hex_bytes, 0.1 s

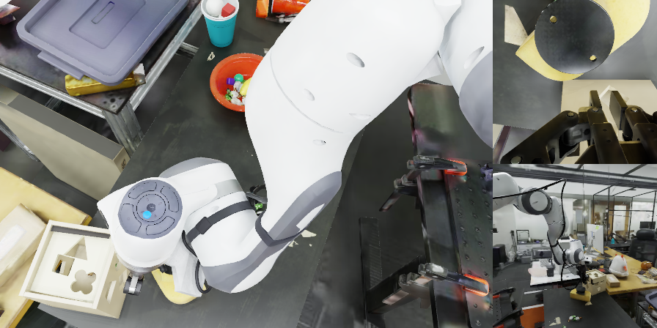R -189 765 174, -25 97 4, -17 0 -99, 16. Camera 868, 1 89 45, 100 -1 0

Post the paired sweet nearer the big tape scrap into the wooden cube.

8927997CE7FF82B7DCD02
